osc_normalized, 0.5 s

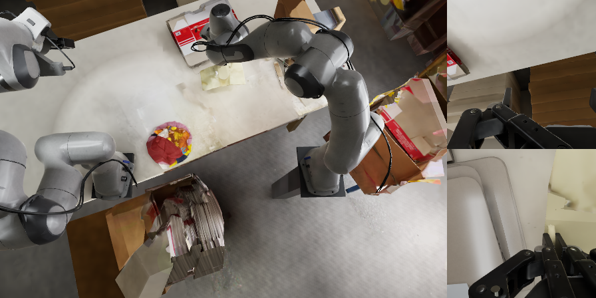R 490 -26 78, 0 0 -100, -98 -21 0, 9. L 350 537 418, 50 1 -86, -2 100 -1, 88. Camera -247 -8 1247, 25 -2 -97, -2 -100 1

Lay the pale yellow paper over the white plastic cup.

[-0.004, -0.002, 0.002, 0.000, 0.004, -0.001, -0.15, 0.000, 0.000, 0.000, 0.000, 0.000, 0.000, -1.00]
